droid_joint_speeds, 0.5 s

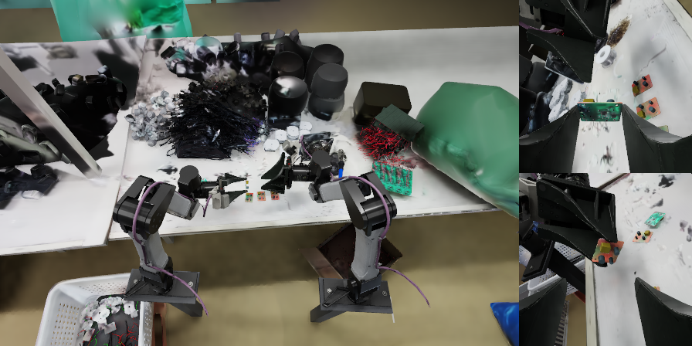R joints 22 116 53 64 -69 29, 327 -1 147, -1 100 0, 87 1 -49, 66. L joints -15 104 29 69 68 50, 314 70 130, 12 -99 -4, -71 -6 -71, 40. Camera -173 14 1003, 53 0 -85, 4 -100 2

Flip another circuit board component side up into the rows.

[0.00, 0.00, 0.00, 0.00, 0.00, 0.00, 0.24, 0.00, 0.02, 0.00, 0.04, 0.00, -0.02, 0.68]
